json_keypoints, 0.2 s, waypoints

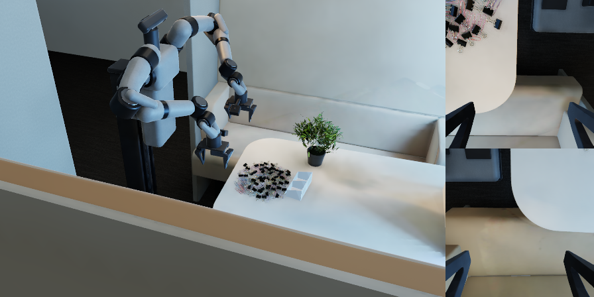R 356 -186 230, 2 -1 -100, 100 -1 2, 89. L 341 192 224, -2 2 -100, -100 -3 2, 89. Base. Camera 845 -1482 1248, -27 78 -56, 94 33 0
{"right": {"points": [354.3, -185.0, 349.8, 301.5, -185.5, 229.0, 410.7, -186.1, 230.6]}, "left": {"points": [343.6, 188.8, 343.5, 286.5, 190.2, 224.7, 395.6, 193.1, 222.4]}, "base": [0.0, 0.0, 0.000]}

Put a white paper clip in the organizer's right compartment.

{"base": [7.9, 4.9, 0.000]}
